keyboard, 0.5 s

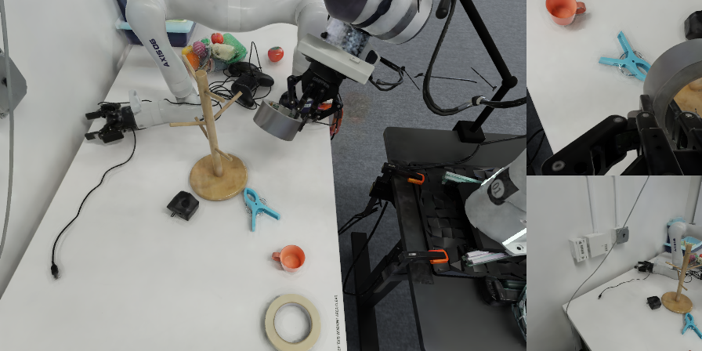R 78 517 524, -41 84 -35, -86 -23 45, 15. Camera 752, 0 80 59, 100 0 0

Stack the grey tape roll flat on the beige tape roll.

> d12 f18 s55 i5 q6 l6 x15
